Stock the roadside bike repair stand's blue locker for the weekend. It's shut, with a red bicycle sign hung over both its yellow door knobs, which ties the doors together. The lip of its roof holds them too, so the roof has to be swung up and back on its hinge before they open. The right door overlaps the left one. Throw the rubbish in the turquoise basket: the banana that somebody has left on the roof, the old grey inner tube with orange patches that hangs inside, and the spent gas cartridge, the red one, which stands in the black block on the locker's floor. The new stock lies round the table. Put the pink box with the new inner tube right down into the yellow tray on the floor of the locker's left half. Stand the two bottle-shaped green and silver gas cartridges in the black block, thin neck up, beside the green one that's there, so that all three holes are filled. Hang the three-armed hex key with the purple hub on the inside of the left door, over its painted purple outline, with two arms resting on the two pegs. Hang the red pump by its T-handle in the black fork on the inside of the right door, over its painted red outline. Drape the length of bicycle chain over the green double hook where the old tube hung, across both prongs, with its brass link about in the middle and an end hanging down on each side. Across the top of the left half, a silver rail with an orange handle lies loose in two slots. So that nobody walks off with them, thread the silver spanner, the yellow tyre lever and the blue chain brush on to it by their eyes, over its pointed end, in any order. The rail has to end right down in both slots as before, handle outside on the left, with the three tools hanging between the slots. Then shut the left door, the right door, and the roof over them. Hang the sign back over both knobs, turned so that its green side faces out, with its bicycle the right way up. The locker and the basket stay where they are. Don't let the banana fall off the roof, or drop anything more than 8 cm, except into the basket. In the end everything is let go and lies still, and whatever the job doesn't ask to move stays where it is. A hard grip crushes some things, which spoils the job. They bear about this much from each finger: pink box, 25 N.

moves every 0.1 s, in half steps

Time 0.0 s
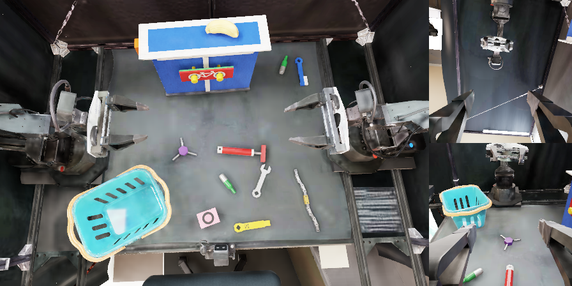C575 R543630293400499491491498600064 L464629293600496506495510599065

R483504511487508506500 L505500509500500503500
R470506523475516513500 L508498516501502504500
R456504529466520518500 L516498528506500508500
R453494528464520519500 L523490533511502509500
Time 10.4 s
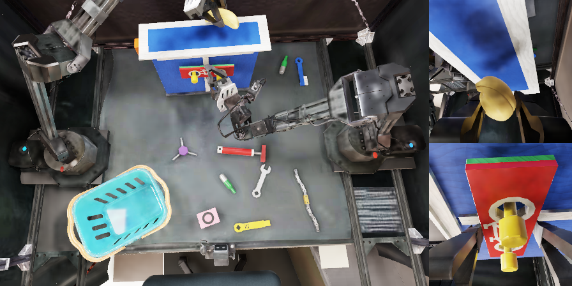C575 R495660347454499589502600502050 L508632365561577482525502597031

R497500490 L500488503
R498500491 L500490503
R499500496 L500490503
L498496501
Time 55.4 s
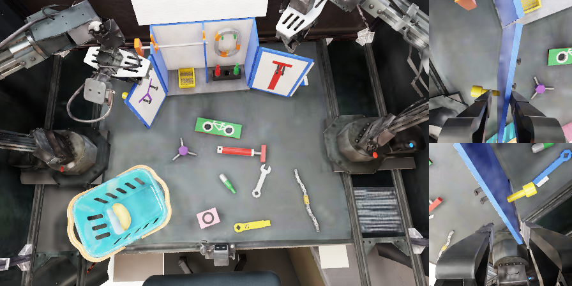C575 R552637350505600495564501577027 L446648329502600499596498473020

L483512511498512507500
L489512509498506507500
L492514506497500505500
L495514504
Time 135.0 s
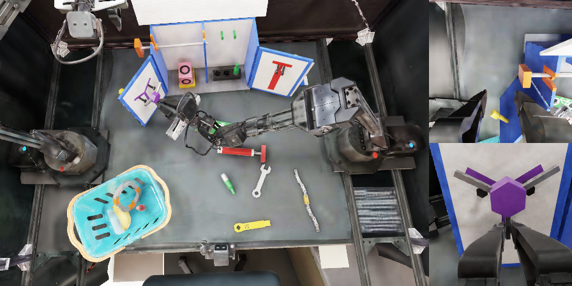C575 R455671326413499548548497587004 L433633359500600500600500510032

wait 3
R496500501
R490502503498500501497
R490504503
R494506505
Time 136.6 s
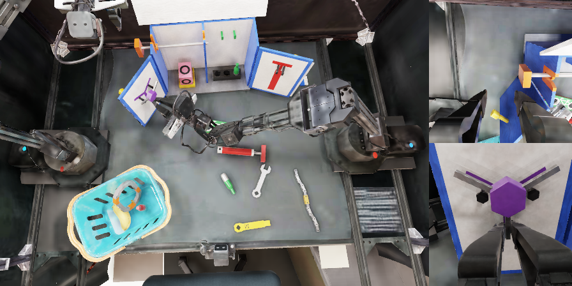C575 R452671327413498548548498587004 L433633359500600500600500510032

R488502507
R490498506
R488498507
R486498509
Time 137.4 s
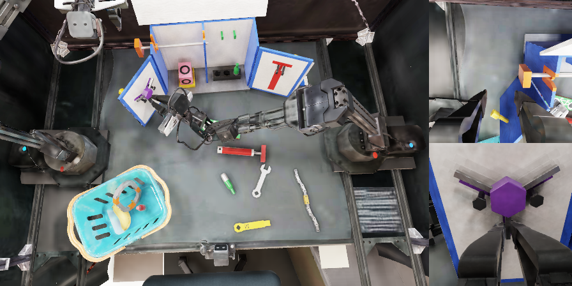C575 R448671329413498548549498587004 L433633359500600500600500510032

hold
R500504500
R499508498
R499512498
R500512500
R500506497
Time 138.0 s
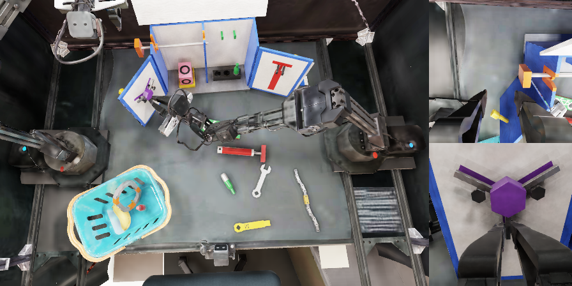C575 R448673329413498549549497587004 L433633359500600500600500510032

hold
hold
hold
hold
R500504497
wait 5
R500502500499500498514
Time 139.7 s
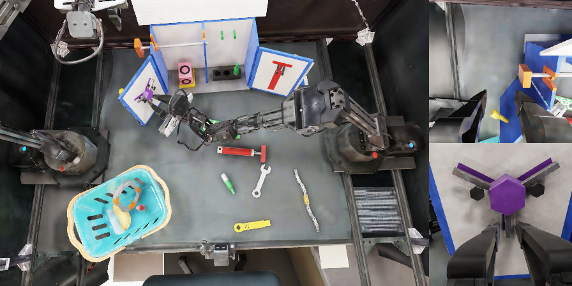C575 R449674329413498549549498587015 L433633359500600500600500510032

R538496474
R552492462
R555478454
R551480458487506506500
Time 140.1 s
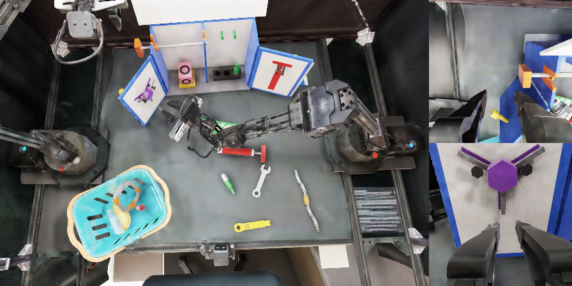C575 R457675325413499550550498587015 L433633359500600500600500510032

R548482467475516511500
R545484470466522513505
R545486470466524513505
R547490472465524511506
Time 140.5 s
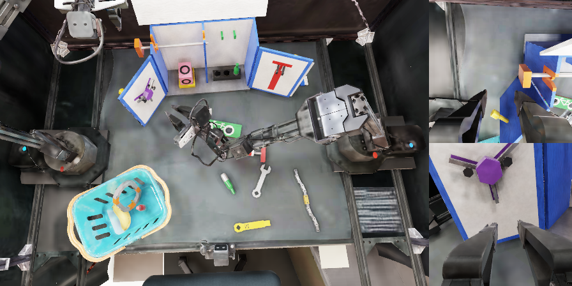C575 R464675321420503559559515579019 L433633359500600500600500510032

R548492473465524511500
R548492473465524511500
R546488474463524512500
R548492476465524511505
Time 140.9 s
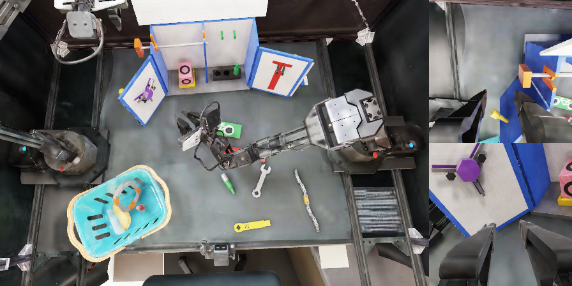C575 R472675318430513571570537561024 L433633359500600500600500510032

R549492475465524511505
R549494475465524511506
R549496475465524511500
R549496475465522511500
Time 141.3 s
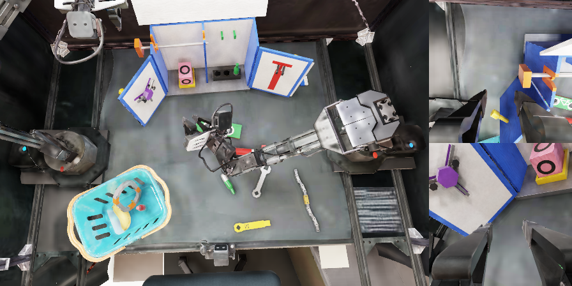C575 R480675315441525577574554540030 L433633359500600500600500510032

R549496475466522510500
R549498475466522510505
R549498475466522510505
R550500476465522508506
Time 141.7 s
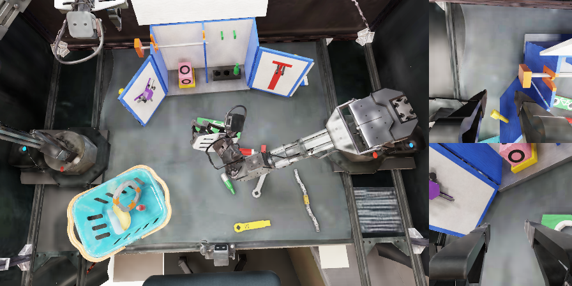C575 R488675312451537578574565516036 L433633359500600500600500510032

R549500475465522508500
R550502476465522508500
R550504476465524508500
R550502479466522510505
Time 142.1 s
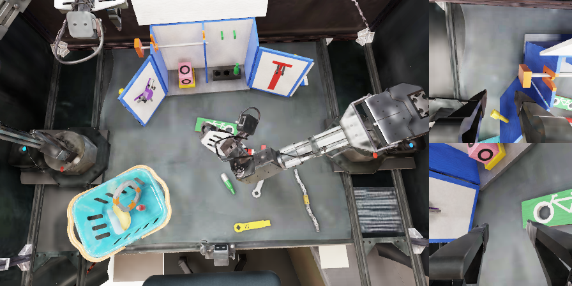C575 R496676309460551576570571489039 L433633359500600500600500510032

R549504477466522510505
R549504477465522508506
R550506476465522508500
R550508479465522508500
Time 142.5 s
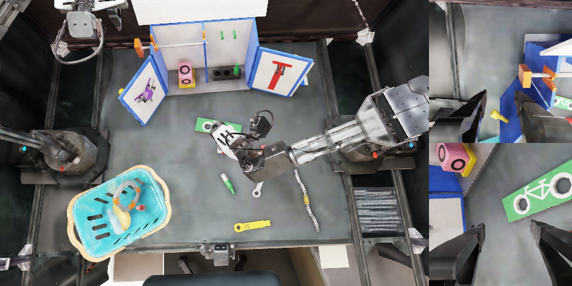C575 R504676306466563570562571466046 L433633359500600500600500510032

R549508477465520508500
R549508477465520508500
R550510482465522508500
R551510483465522508500
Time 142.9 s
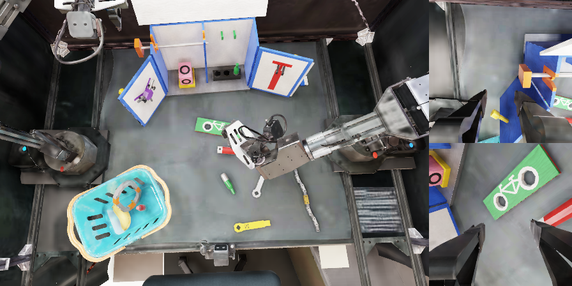C575 R513677302471576558549564441046 L433633359500600500600500510032

R550512485465522508500
R549514487465524508500
R550516485465524508500
R550514485465522508500
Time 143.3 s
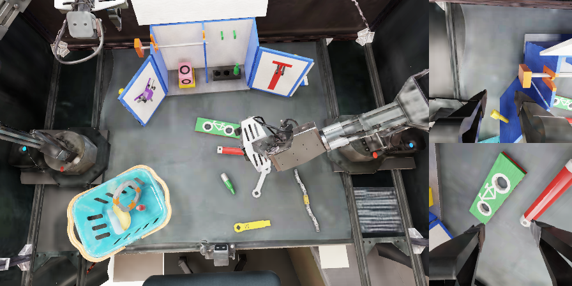C575 R520678299473585544535552422046 L433633359500600500600500510032

R550516485465522508500
R550516485465524508500
R550520485465524508500
R548522486465524508500
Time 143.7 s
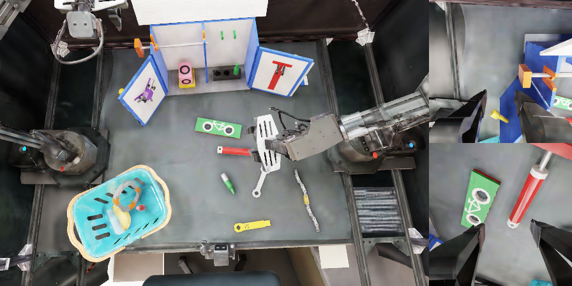C575 R528679296472592529519535408046 L433633359500600500600500510032

R548526486465524508500
R534520490477514504500
R529522491480514504500
R528524490480514501500
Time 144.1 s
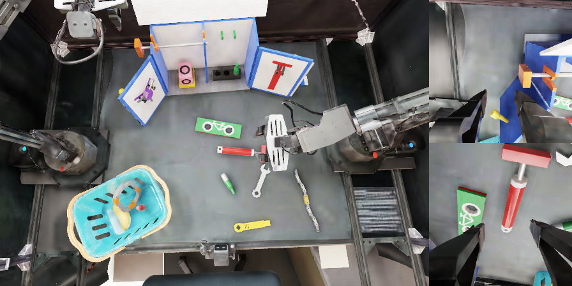C575 R534681294470594518507521402046 L433633359500600500600500510032

R528524493480514504500
R522522495486510502500
R515524496487508500500
R510528497487508500500
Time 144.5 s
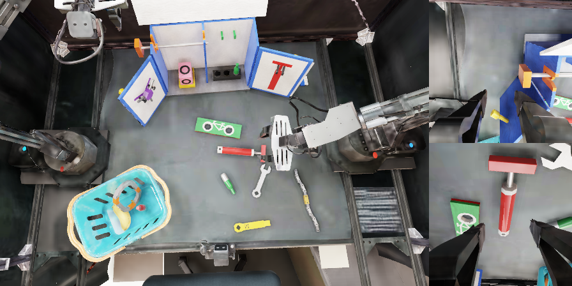C575 R536683292468594511501512401046 L433633359500600500600500510032

R507528496486510502500
R509530498487510500500
R507530496486510499500
R507526499490506498500
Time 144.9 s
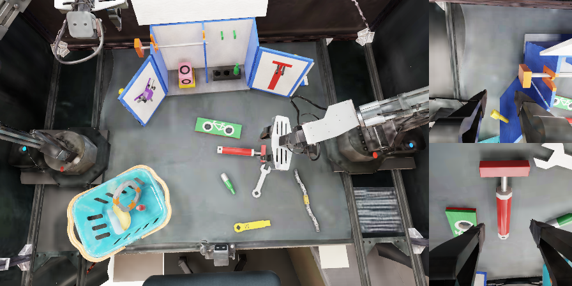C575 R536685292466594505495504400046 L433633359500600500600500510032

R507522499495504497500
R507518502
R508518501
R510520502
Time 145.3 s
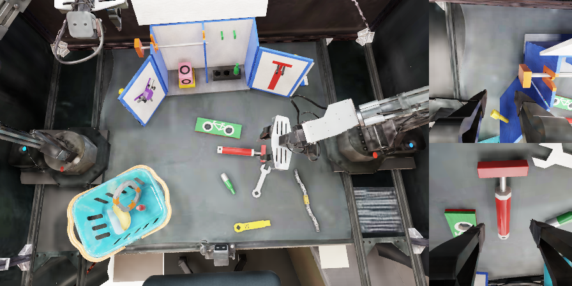C575 R536685292466594504494502400046 L433633359500600500600500510032

R508518501
R507514502
R504510502
hold
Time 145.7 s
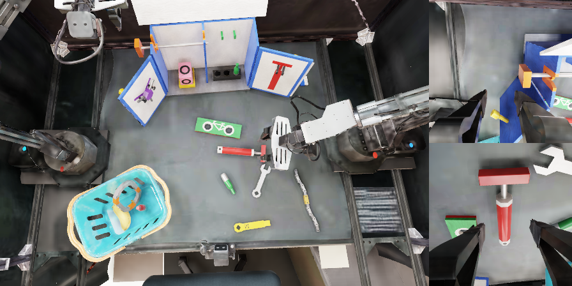C575 R537688292468595504493502400046 L433633359500600500600500510032

hold
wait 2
R480520498
R466538503
R456538503
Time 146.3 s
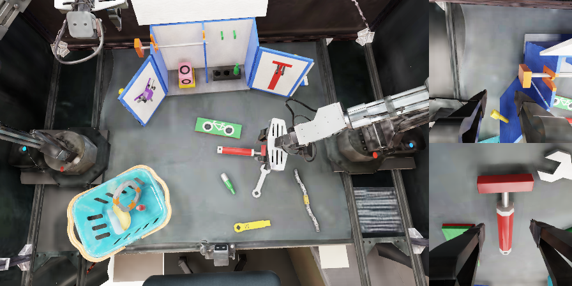C575 R535693292470595504493502400046 L433633359500600500600500510032

R462518501
R467514501
R472514500
R472514500
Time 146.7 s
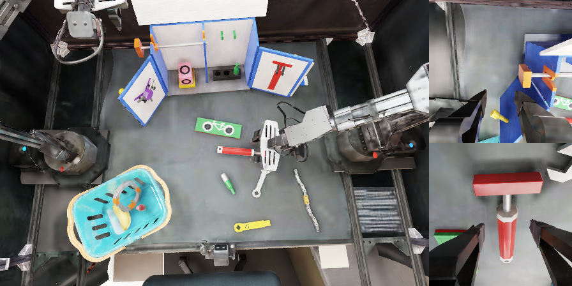C575 R532698293470595504494503400046 L433633359500600500600500510032

R476512499
R477508501
R477504501
R479504499
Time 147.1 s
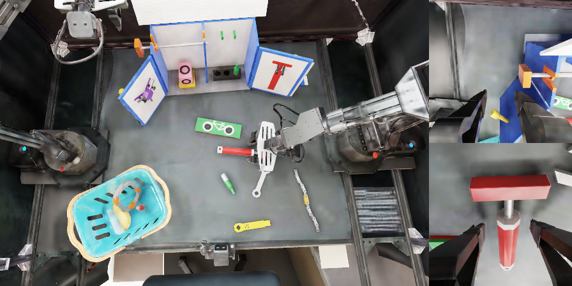C575 R530701293470595504494503400046 L433633359500600500600500510032

R479504499
R479504499
R482496500
R487496500
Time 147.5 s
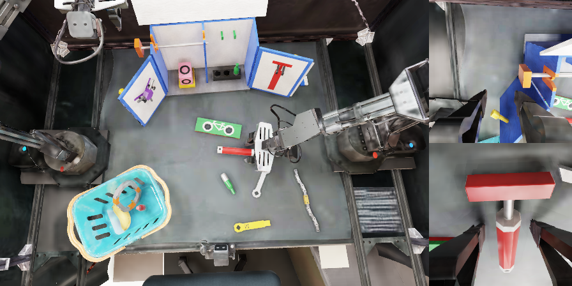C575 R528703293469595504494502400046 L433633359500600500600500510032

R489494499
R489494499
R492496499
R492494499
R493496501
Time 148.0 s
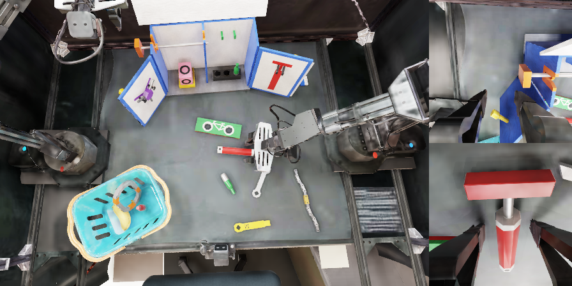C575 R528703293469595504494502400046 L433633359500600500600500510032

R494496499
R494496499
R497496500
R497496500500500503464
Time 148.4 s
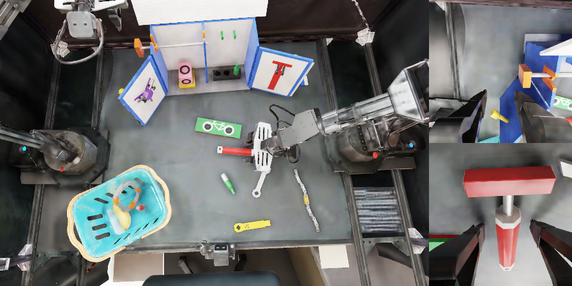C575 R527703293468595504494502400039 L433633359500600500600500510032

R497498500500498503464
R500498500498498501477
R503500500500500500489
R502498499500500500489
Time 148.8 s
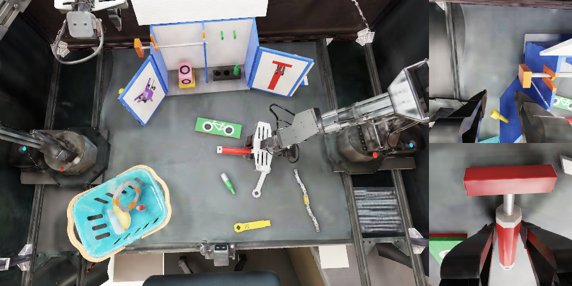C575 R527702293468595504494502400022 L433633359500600500600500510032

R502498499500500500489
hold
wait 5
R502478499
R502456499
